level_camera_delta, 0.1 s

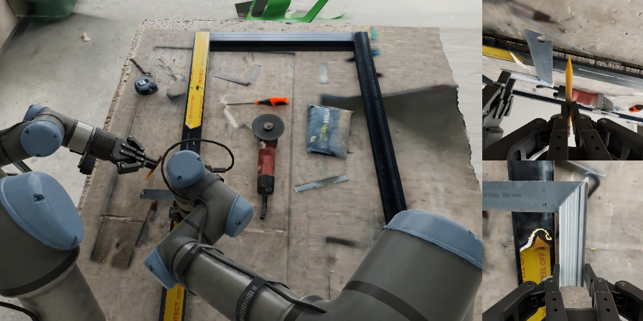R -109 947 407, 1 100 4, 100 -1 -1, 32. L -243 887 560, 84 54 -8, -4 20 98, 7. Camera 1014, 0 84 54, 100 0 0

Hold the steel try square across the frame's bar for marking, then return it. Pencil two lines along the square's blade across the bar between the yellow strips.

R500500500500500500468 L500501500500500500493
